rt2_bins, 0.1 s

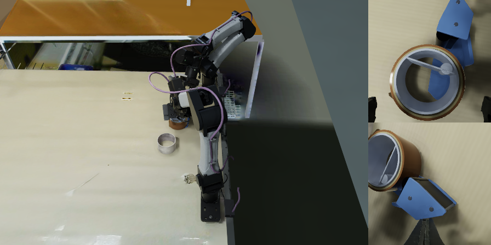R 115 -188 83, 25 52 -82, 34 -84 -43, 0. L 137 -53 89, 10 -54 -84, -98 -19 0, 89. Camera 64 978 1099, 3 -70 -72, -100 -4 0

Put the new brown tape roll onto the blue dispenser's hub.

0 127 126 133 127 128 128 255 128 130 133 128 128 128 0
